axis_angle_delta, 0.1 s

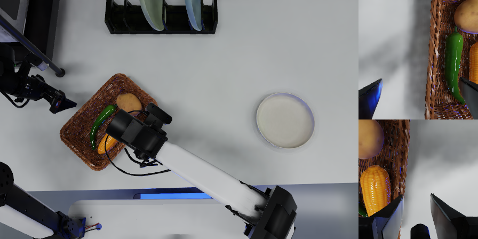R 262 89 99, 20 22 -96, -55 -78 -29, 29. L 382 323 107, 3 -46 -89, -54 -75 37, 89. Camera 154 -20 767, 24 0 -97, -1 -100 0

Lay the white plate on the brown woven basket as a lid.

right position: 0.2 -3.5 -0.8; rotation: -0.80 0.11 0.58 8.7; gripper: 2.9
left position: -1.7 2.2 0.8; rotation: -0.25 0.34 0.91 4.5; gripper: 8.9
